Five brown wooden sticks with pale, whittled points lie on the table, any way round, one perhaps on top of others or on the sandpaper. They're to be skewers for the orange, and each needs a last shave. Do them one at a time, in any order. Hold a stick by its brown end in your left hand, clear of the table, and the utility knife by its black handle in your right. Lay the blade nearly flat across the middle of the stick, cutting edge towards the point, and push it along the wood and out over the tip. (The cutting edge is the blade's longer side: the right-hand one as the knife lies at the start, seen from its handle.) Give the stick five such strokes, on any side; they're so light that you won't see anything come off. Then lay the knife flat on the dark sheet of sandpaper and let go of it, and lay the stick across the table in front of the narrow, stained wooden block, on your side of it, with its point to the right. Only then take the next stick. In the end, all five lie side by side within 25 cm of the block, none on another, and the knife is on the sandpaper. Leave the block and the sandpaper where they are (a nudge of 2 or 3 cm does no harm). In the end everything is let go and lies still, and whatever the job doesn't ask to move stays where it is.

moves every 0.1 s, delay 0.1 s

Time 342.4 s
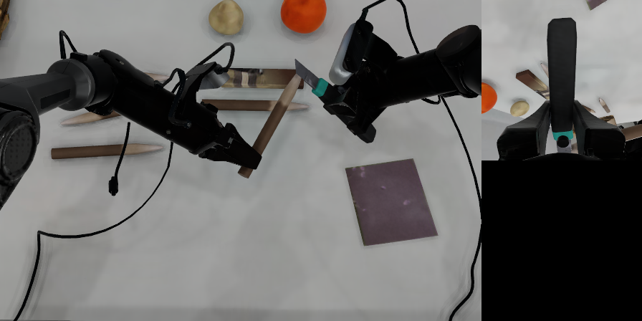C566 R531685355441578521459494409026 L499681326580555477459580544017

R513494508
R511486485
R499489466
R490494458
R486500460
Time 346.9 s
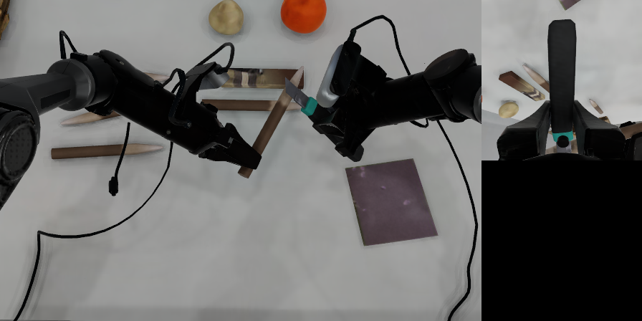C566 R527686348442578521459494409026 L499681326580555477458580544017

R513504523
R511504517
R509504514
R508504511
R507504510
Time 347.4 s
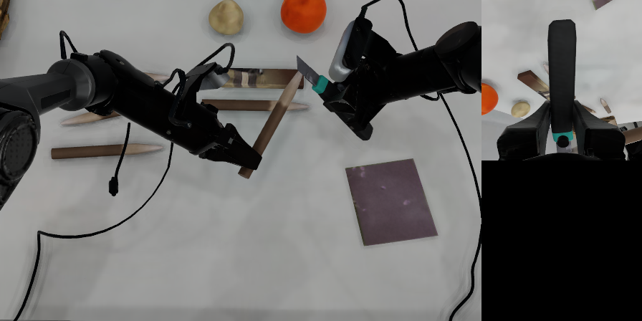C566 R531685356441578521459494409026 L499681326580555477459580544017

R507504509
R506504508
R506505507
R506504507
R505503507
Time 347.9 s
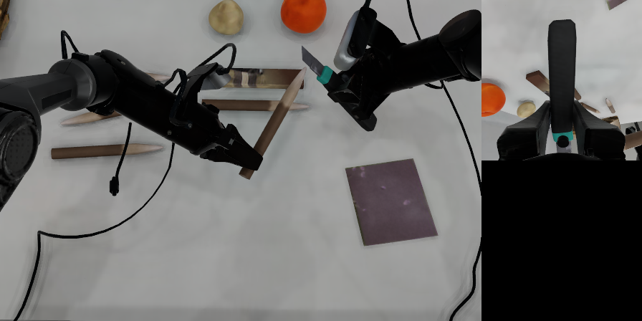C566 R533686360441578520459493409026 L500680326581554476459580545017

R504503504
R503503501
R502503499
R502503499
R502503500
R502503500
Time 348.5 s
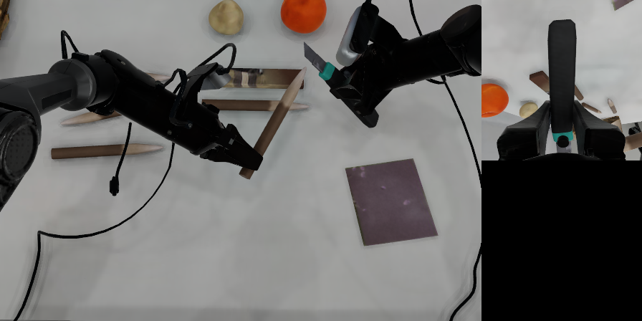C566 R533686361442579520459493409026 L500680326581554476459580545017

R501502500
hold
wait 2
R504503494498502497490
R507506488495503495490
R513512477491506491490
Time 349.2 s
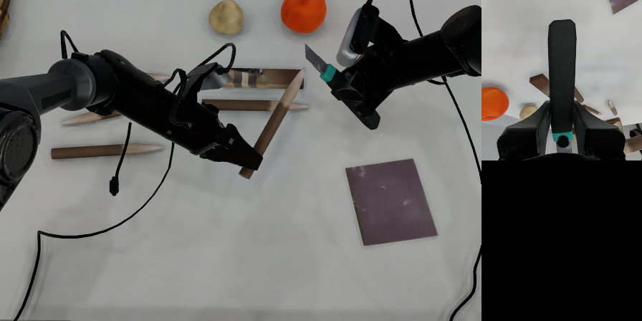C566 R535688360444581518457491410026 L500680326581554476459580544017

R517514470488509488490
R520515466487511485490 L498502503503501502490
R520516464488511484490 L497504506506503504490
R512510475493507489490 L497504505505503503490
R513510475493508489490 L495507508509505505490
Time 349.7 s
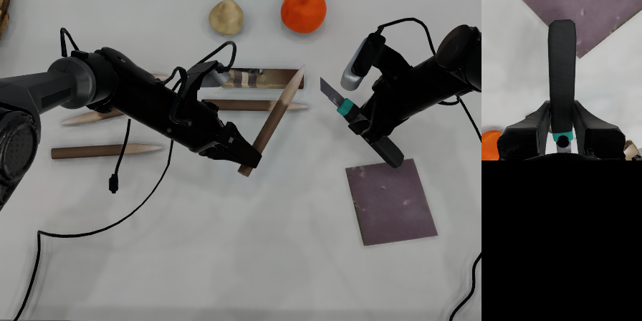C566 R542694346461592507444482419026 L499681328579557478458577548017

R515512473492509487490 L494510511513508508490
R511508479494507490490 L495509509511507507490
R513511476494507488490 L495511510512508508490
R515513473494508487490 L494514510513510509490
R511510478495507489490 L496512508510509508490
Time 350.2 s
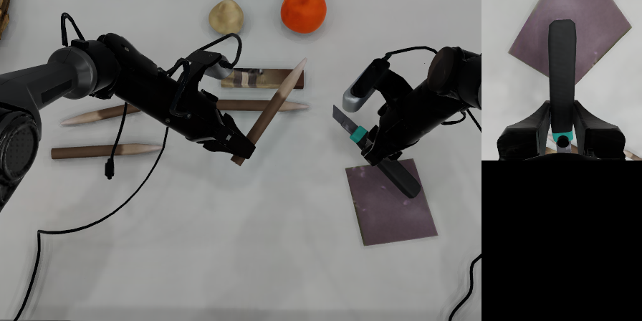C566 R548698336476597500433483428026 L496684333572567481456564563017

R512513476495508488490 L495514509511510509490
R514515474495509487490 L494515510512511510490
R514518473495509487490 L493517513515513512490
R513518476495507488490 L492518515515514513490
R509516484498504492490 L492518516515515513490
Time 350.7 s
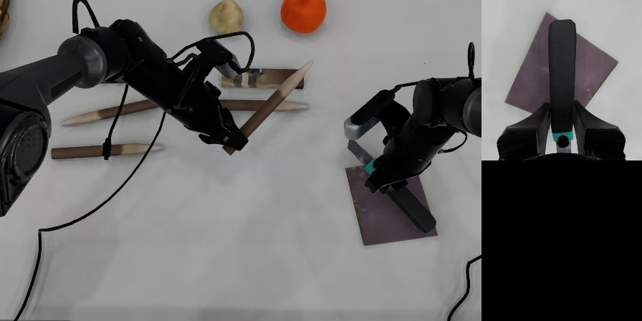C566 R553703326493599492422489439026 L493688339560579485459546579017

R505517489499503494490 L492518516514516514490
R502518492499501497490 L491518516514516514490
R500519495 L491518516514517514490
R499514496 L491519516513517514490
R499508496 L492519517512517515490
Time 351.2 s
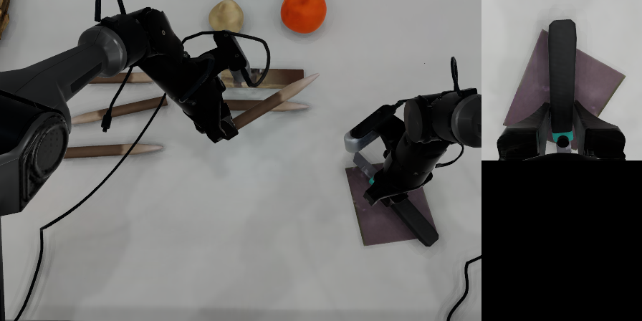C566 R555709324497600491419492442026 L489694347542590490472523593017

R499504496500498500528 L492520516511517515490
R499503496500498500528 L491520516511518515490
R499503496500499500522 L491521516510518515490
R499503496 L491522516509518516490
R499497497 L492523514507517514490
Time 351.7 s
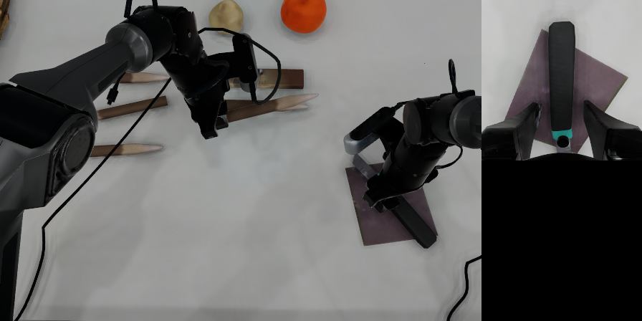C566 R555709323497600491419492442052 L485701355523597498491504600017

R499491498 L493523511505514512490
R499488499 L495520506503512510490
R499485499 L497518502502508507490
R499485498 L499515499500505504490
R500486499 L501514498500503502490
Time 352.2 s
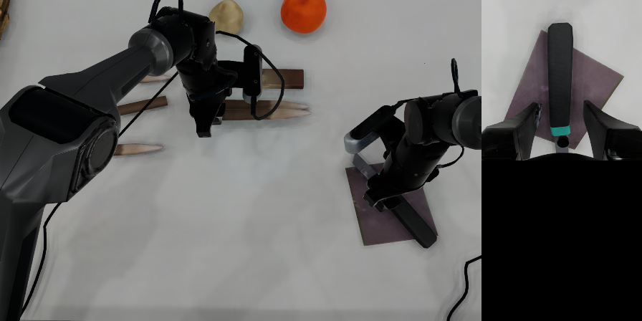C566 R554706323497600492419492441052 L482708359512599501504499600017

R500487499 L501513498500503502490
R500487500 L501512498500503502490
R500486501 L502512499
R500487502 L502511499
R500490503 L502508500
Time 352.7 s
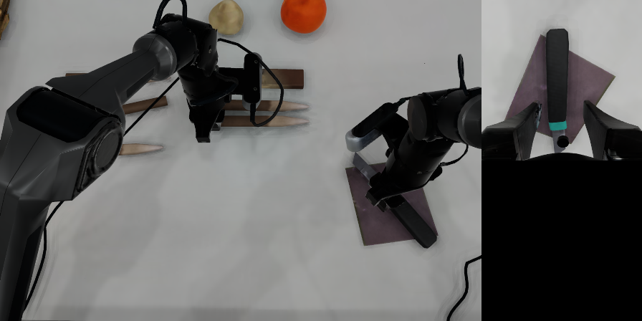C566 R554703322497599490420492441052 L482711358510599500505500600017

R499492504 L502505500
R499494504 L502504500
R500494504 L502504500
R500494503 L502504499
R500494503 L502504499
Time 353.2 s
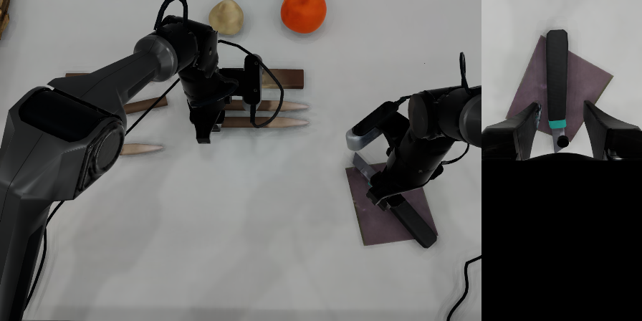C566 R554702322497599490420492441052 L482712359510599500505500600017

R500496503 L502503499
R499498502 L502502499
hold
hold
hold
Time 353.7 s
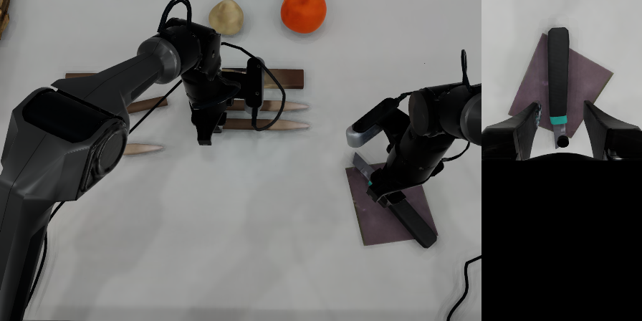C566 R554701323497600491420492441052 L482713358510600500507499600017

hold
L500500500500500500514
L500500500500500500512
L500500500500500500509
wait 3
L499488500
L498476500
L485473496500499499500
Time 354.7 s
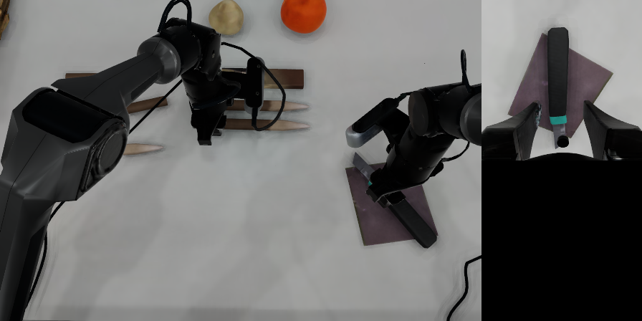C566 R554701323497600491420492441052 L482712359510600500507499600028

L471472494501498499500
L460477490500497499500
L469487493499497499500
L469492494500497498517
L466494492500497498517
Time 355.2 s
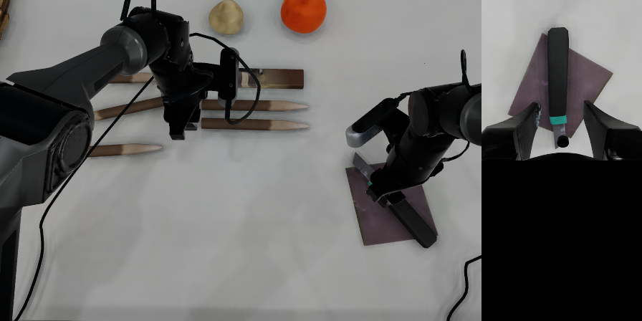C566 R554701323497600491420492441052 L471704356510599501506499600036

L460495489500496498508
L468495492500496498500
L467497493501496498500
L464497492501497498500
L459498489500497498500
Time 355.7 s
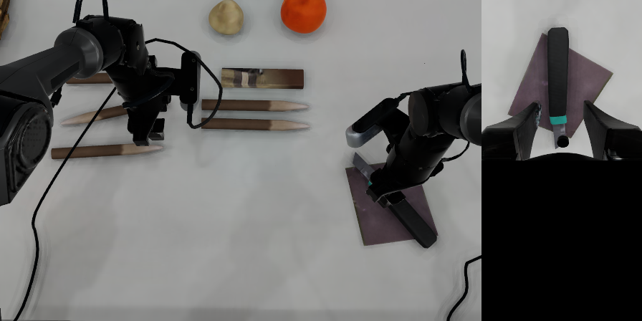C566 R554701323497600491420492441052 L457703353512599501503498600044

L468498491500497498500
L467499492500496498500
L465499490500496498500
L460500488500496498500
L468500491500497498500
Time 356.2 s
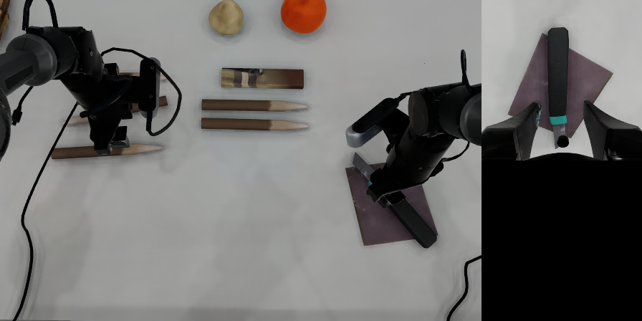C566 R554701323497600491420492441052 L442703350513599501500499600044

L468500491501497498500
L469499491501497498500
L470499490500497498500
L473499491500497498500
L478499493500497498500
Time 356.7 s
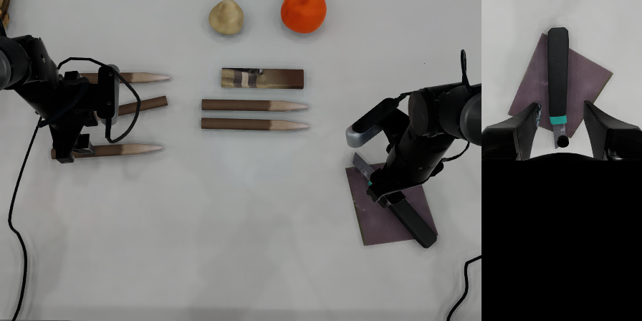C566 R554701323497600491420492441052 L429704347515599502497498600044

L483499493
L487499494
L489499494
L490498495
L490498495
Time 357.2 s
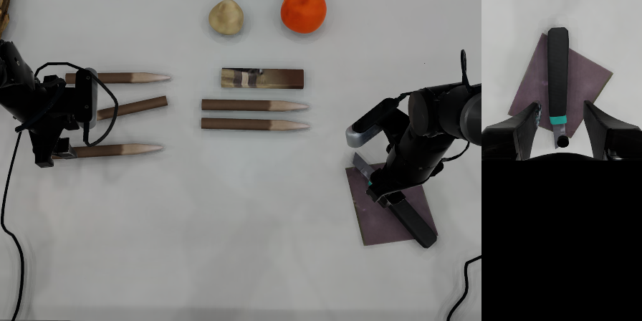C566 R554701323497600491420492441052 L424704346516599502496498600044

L491498494500497499500
L491498494500497499500
L493498495
L496498496
L498498496
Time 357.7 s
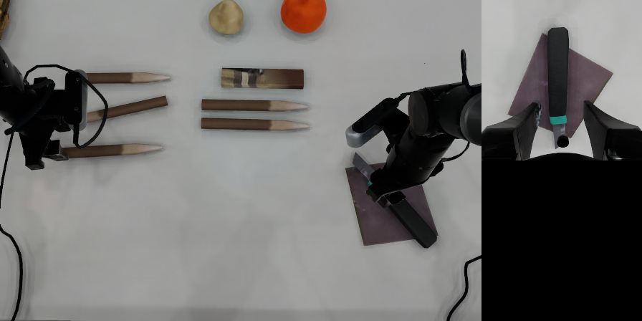C566 R554701323497600491420492441052 L421705346516599503495498600044

L500498496
L500498496
L500498497
L499498498
hold
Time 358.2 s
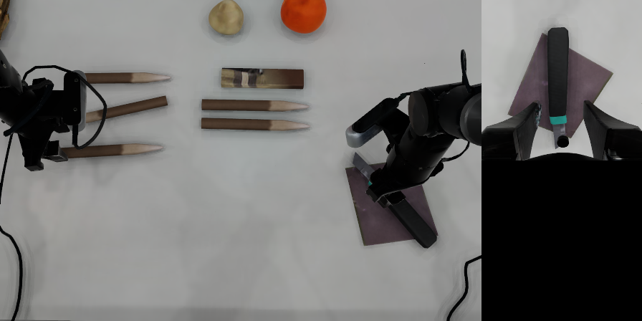C566 R554701323497600491420492441052 L421704345516599503494498600044

hold
hold
hold
hold
R501506502506500501500 L500510500
R500511503512501502500 L500519501
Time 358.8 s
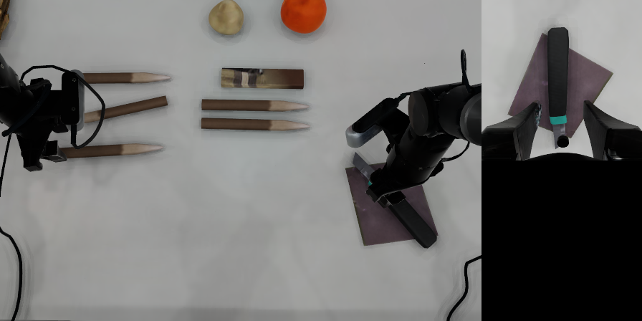C566 R554701323497600492420493441052 L420704345517599503493498600044

R500511502511501502500 L500519501
R500511502510501502500 L500521499
R501509502509501502500 L500520498
R501509501508501502500 L500520498
R500506499505501502500 L501515498
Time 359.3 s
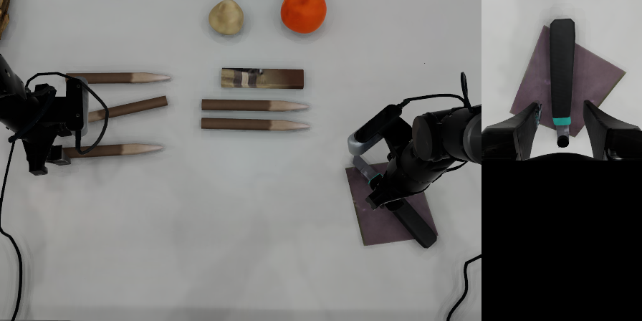C566 R554706324495600507419500441052 L420710346517599504493497600044

R500507499503501501500 L500510498
R500509498 L500507498
R500510497 L501506497
R500513496 L501506497
R501515494 L501505497
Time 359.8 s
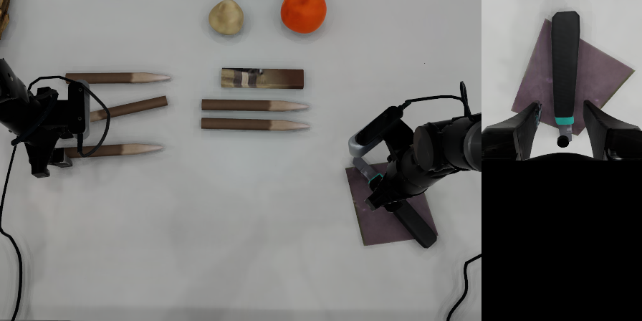C566 R554707326494599511419502441052 L420712346517599505493497600044

R501514494 L501504498
R501511494 L500502499
R501508494
R501507494
R501507494
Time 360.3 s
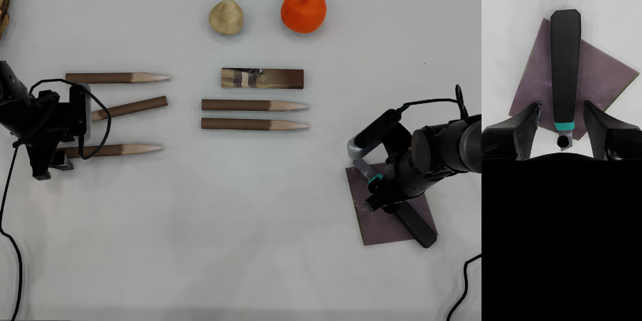C566 R554709325494599511419501441052 L420713345517599503493498600044

R501506495
R500503497
hold
hold
hold
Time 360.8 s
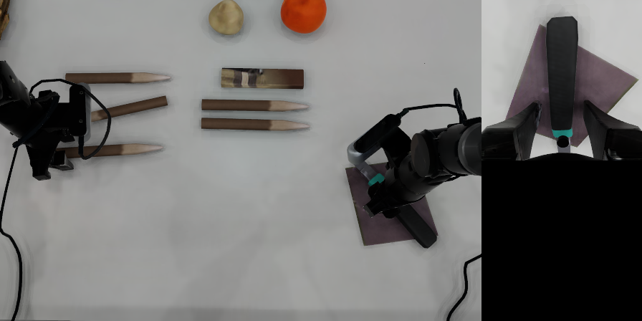C566 R554710324494599509419501441052 L420713345517599503493498600044

R500500500500500500460 L500500500500500500460
R500500500500500500460 L500500500500500500460
R500500500500500500462 L500500500500500500471
R500500500500500500475 L500500500500500500484
R500500500500500500475 L500500500500500500484
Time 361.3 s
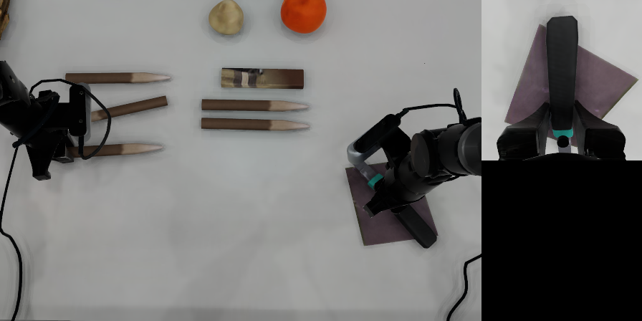C566 R554710324494599510419501441026 L420713345517599503493498600017

R500500500500500500475 L500500500500500500484
R500494500 L501488500
R500489500 L502476500499500499490
R499479499500499501490 L517466496497495494490
R497469500500498502490 L531460493494490490490
R491466499501496504490 L542464490492487487490
R485466500503494506490 L546470490491487486490
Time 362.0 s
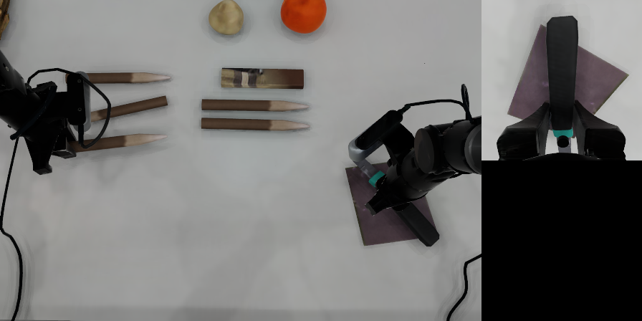C566 R554704323492599509420499440026 L427703343524597500485503599017

R484471502503494507490 L538478492493490489490
R482474502504493508490 L537480492492489489490
R480475501504492508490 L540479491492488488490
R482478501504493507490 L535481491492490489490
R481479500504493507490 L538481490491490489490
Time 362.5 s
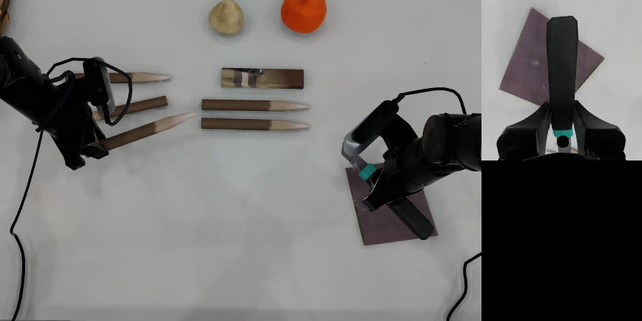C566 R547696323482598512426495433026 L442697340538592495471517594017

R479480499505492508490 L540482488490490488490
R482482499504493507490 L535484489491491490490
R481483497505493508490 L537484488490491489490
R480482497505493508490 L541483486488490488490
R483484497504493507490 L536484488490492490490
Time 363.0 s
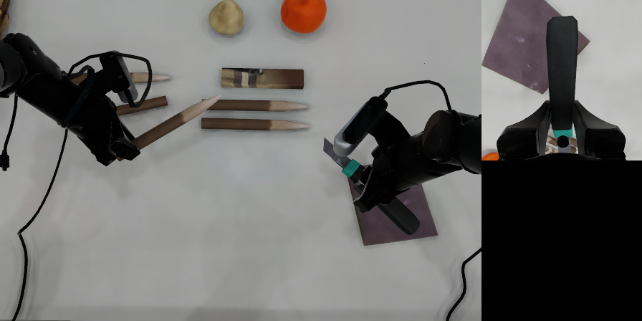C566 R540691322471595514433491426026 L456692336551586490462532587017

R482483499505493507490 L538484487489492490490
R480482498506492508490 L540483486488491489490
R482484498505493507490 L535485487489492490490
R481484498506493508490 L537484487488492489490
R480483498506493509490 L540483486486492489490
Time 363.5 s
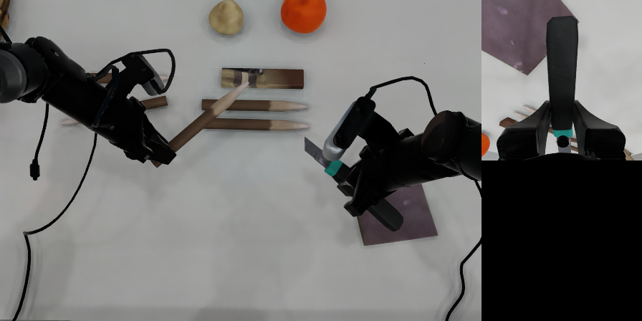C566 R533687322462591517441490420026 L469688333562577487456548576017

R482484498506494507490 L535485487488493490490
R481483499506493508490 L537486485486493490490
R479482499507493508490 L539487485485493489490
R482484500507494507490 L534489486486495490490
R483485501506495506490 L534489486486495490490
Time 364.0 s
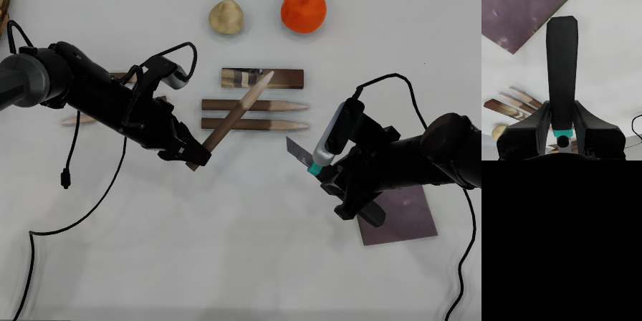C566 R526683321452585520449491414026 L484683329573566483455565561017

R485486501506495506490 L531489487487496491490
R487487501505496506490 L530489487488496492490
R489488501505497505490 L524490488490497493490
R491491502504498504490 L521491489491498494490
R492494503503498503490 L517492490492499495490
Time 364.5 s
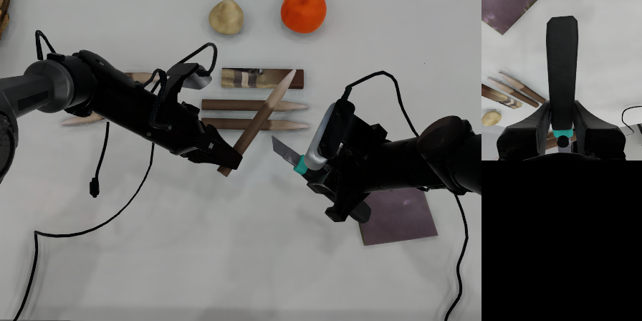C566 R522682321446582521453492412026 L494680326579558481457575549017

R493495503503498502490 L516493491492499495490
R493496503503498502490 L514493491493500496490
R494497503 L512493492494500496490
R496498506 L508494493496501497490
R498499508 L506494495498501497490
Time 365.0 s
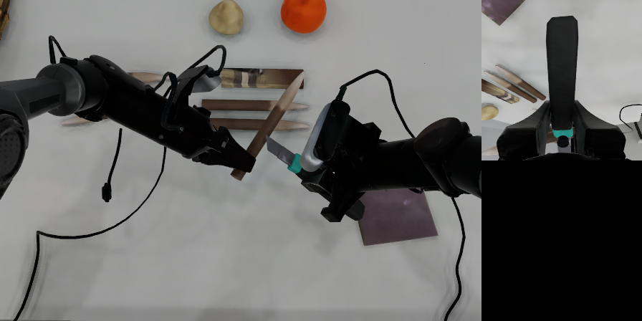C566 R520682322445580522455494411026 L498679325581554479458580543017

R499499510 L504495495498501498490
R498497510 L504495495498501498490
R498495509 L504495495498502498490
R498493508 L504496495498502498490
R499493507 L503496496
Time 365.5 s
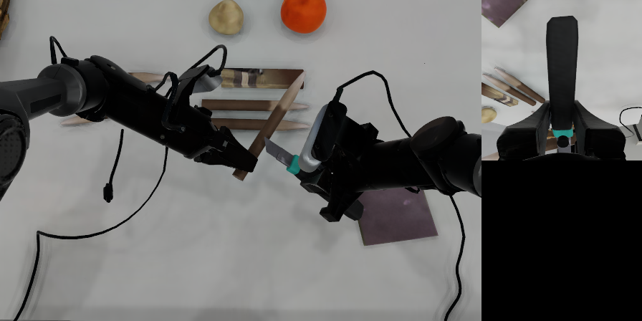C566 R520683322445581521456494410026 L498679324582553478459581542017

R499493507 L502497498
R499493507 L501498500
R498494505
R498496502
R499497500
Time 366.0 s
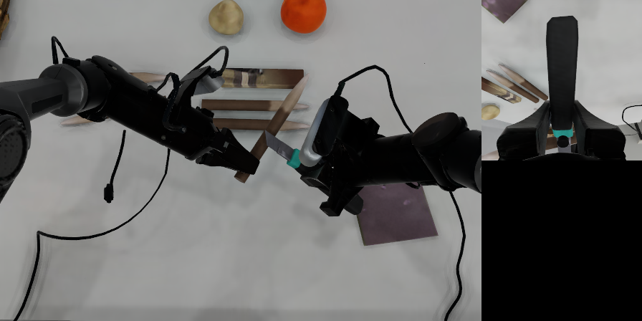C566 R520682324445580523455495411026 L499678323582552477460581542017

hold
hold
hold
hold
R498504507498501501490
R496509513497502502490
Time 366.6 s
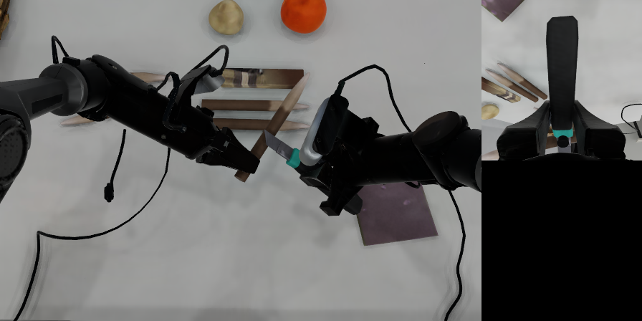C566 R520682325444579522456494411026 L499678324582552477460581542017

R505508524497502501490
R514505531
R520501535
R523502536
R524504535
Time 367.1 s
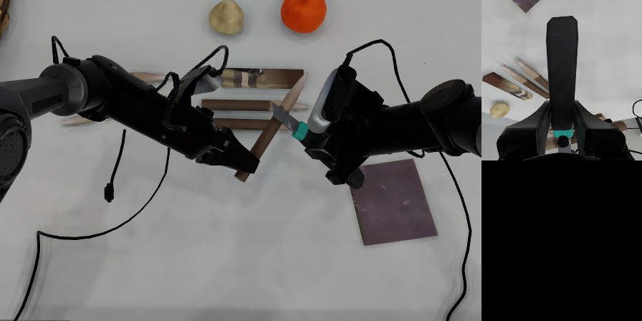C566 R524682337442578522455492411026 L499678324582552477459582541017

R523505534
R522506535
R521506535
R521506536
R515497511
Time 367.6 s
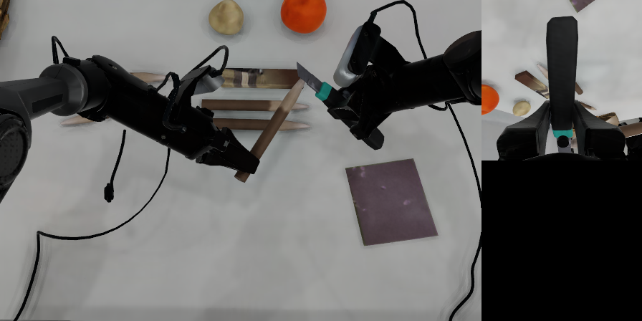C566 R533682354442578522454492411026 L499678323582552477460582542017

R509487486
R496489466
R486493458
R482500459
R478504461
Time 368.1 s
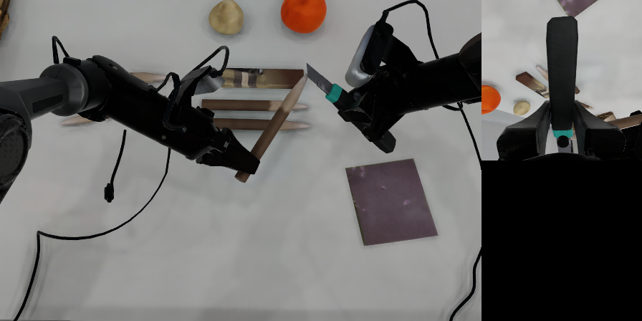C566 R532679344443579520455490412026 L499678323582552476460582542017

R477506464
R477507465
R476508465
R476510465
R477511467
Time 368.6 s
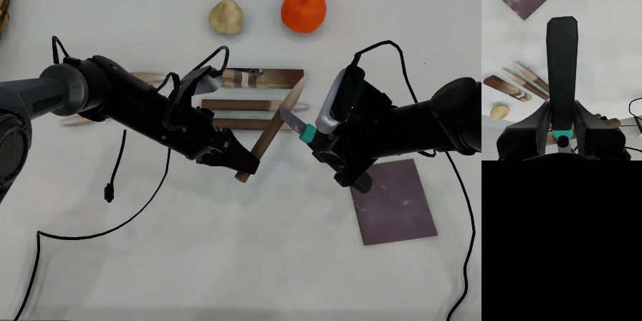C566 R522681329442579520455490412026 L499678323582552476460582542017

R486512485
R495513503
R508508522
R517505532
R519502530
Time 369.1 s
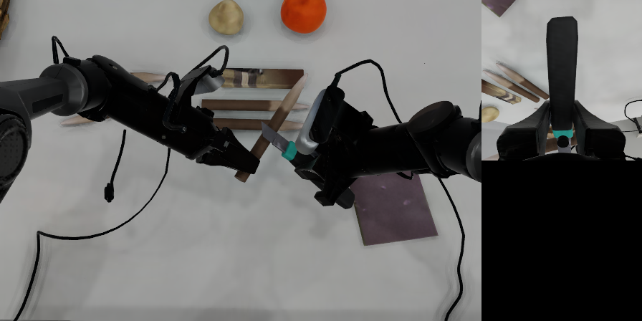C566 R520683331442578522454491411026 L499678324582552477460581542017

R520502529
R520503529
R517503525
R518505528
R519506531
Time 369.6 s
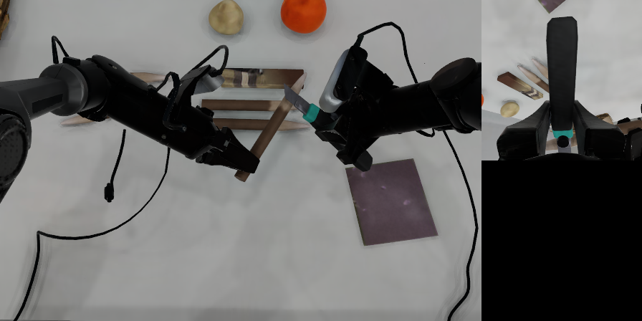C566 R528682344442579523454492411026 L499678324582552477460581542017

R515506525
R516506525
R517505527
R513496508
R509487486
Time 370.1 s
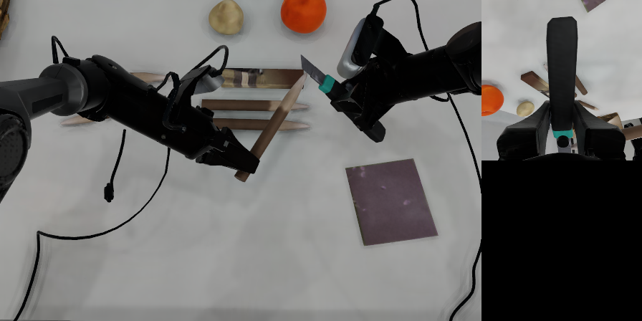C566 R534683355442579522454491412026 L499678323582552477460582542017

R497488467
R487493458
R483499459
R478504461
R477506463
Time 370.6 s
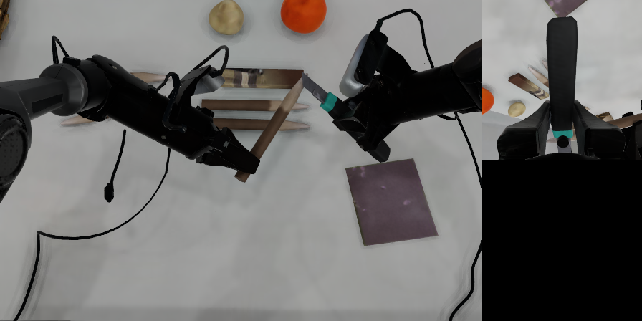C566 R531679341443579520455489412026 L499678323582552477460582542017

R477507465
R476509465
R476510465
R477511467
R486512486
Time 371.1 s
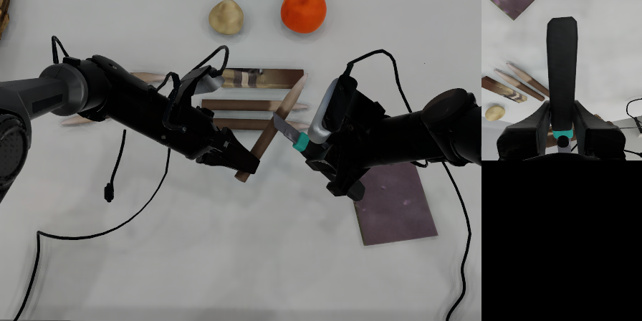C566 R520682327442579520455490411026 L499678323582552477460582542017

R495513504
R508509522
R517506533
R518502530
R520503529
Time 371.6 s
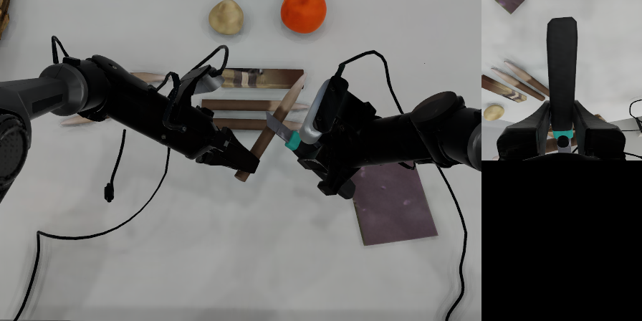C566 R522683334442579523454492411026 L499678324582553477459581542017

R520503530
R517503525
R519505528
R519506530
R515506524
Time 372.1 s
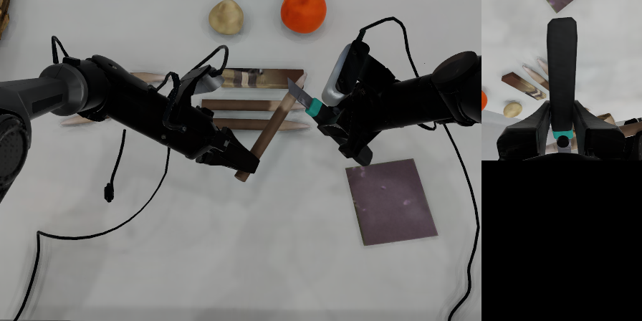C566 R529683347442578522455492411026 L499678324582552477460582542017

R516506525
R517506528
R513496508
R510486485
R497488466
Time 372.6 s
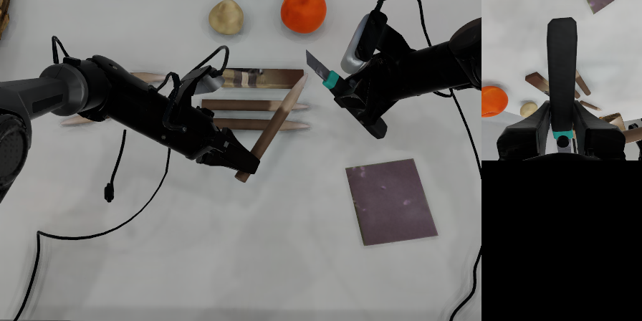C566 R535682354443579522454491412026 L499678323582552476460582542017

R487492458
R483499460
R478504461
R477506463
R477507465
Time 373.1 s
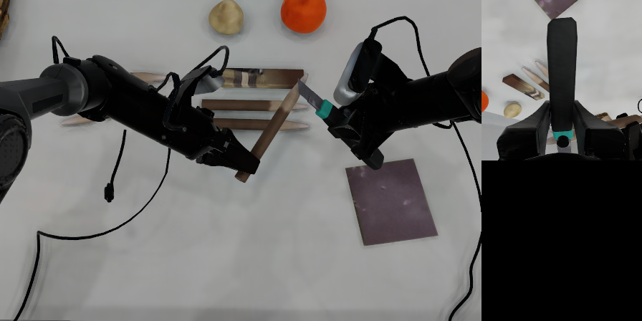C566 R528680338443579520454489412026 L499678323582552476460582542017

R476508465
R476510465
R477511467
R486513486
R494514504
